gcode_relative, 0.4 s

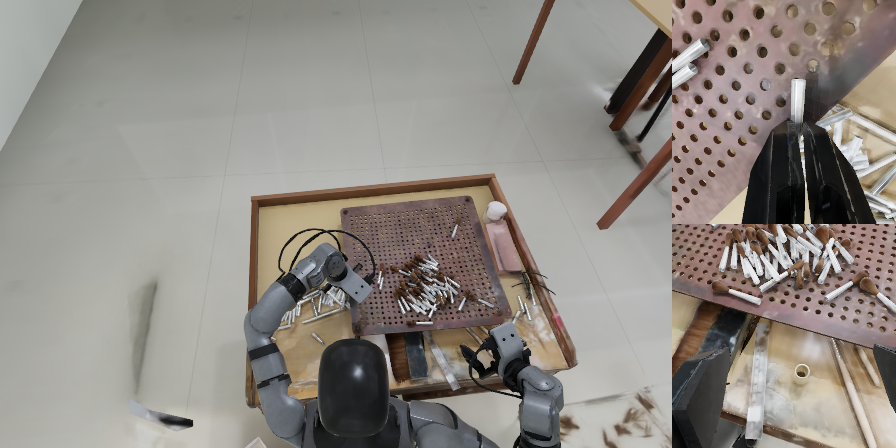R 169 -272 160, 73 33 -60, 41 -91 -1, 80. L 325 6 83, -2 -33 -95, -71 68 -22, 4. Camera -111 25 1011, 57 2 -82, 1 -100 -2

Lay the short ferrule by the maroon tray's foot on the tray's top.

T2 G91 G1 X17.6 Y-16.8 Z-11.8 A-1.4 B-1.2 C2.5 S0.0
